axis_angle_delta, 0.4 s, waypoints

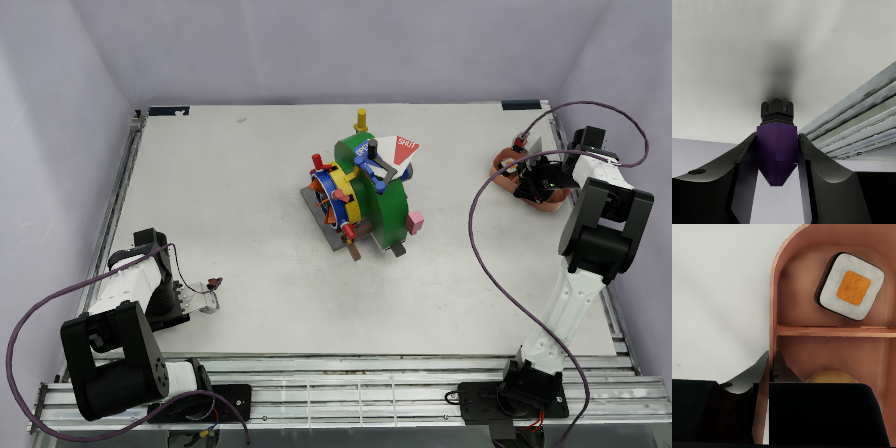R 476 -404 25, 47 50 -73, 74 -67 2, 3. L 151 432 35, -10 24 -97, -94 -35 1, 30. Camera -165 18 971, 51 2 -86, -1 -100 -2

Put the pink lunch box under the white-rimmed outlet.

right position: 0.2 -0.1 2.4; rotation: -0.51 -0.86 0.00 1.1; gripper: 0.0
left position: -0.3 0.0 0.9; gripper: 0.0
